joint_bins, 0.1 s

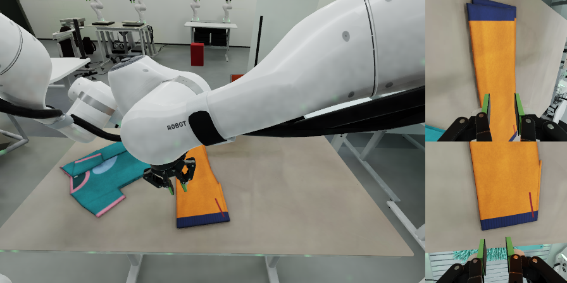R joints 33 13 32 -106 -12 107 62, 282 82 134, 3 -21 -98, 17 -96 21, 33. L joints -5 9 -5 -125 -66 132 31, 558 169 94, 12 -73 -67, 11 -66 74, 33. Camera -76 6 578, 79 -3 -61, -1 -100 3

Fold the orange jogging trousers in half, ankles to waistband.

128 128 128 128 128 128 128 103 128 128 128 128 128 128 128 101
